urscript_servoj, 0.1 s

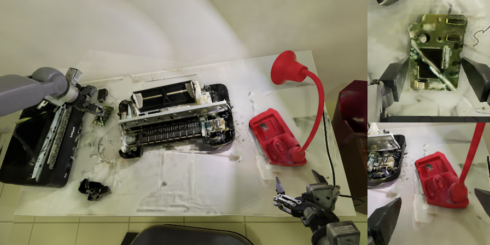R joints -122 48 43 114 35 1 -3, 298 -336 176, 79 21 -58, 27 -96 1, 88. L joints -9 -55 93 -46 -99 38 8, 538 386 24, 8 -2 -100, -25 -97 0, 64. Camera 146 -221 857, 39 26 -89, 11 -97 -23
servoj([-2.1332, 0.8364, 0.7494, 1.9983, 0.6068, 0.0114, -0.0568]) # right
rq_move(0) # right
servoj([-0.1548, -0.9606, 1.6249, -0.8079, -1.7261, 0.6691, 0.1404]) # left
rq_move(69) # left

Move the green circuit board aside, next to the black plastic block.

servoj([-0.1387, -0.9837, 1.6325, -0.7608, -1.7101, 0.6528, 0.1717]) # left
rq_move(89) # left
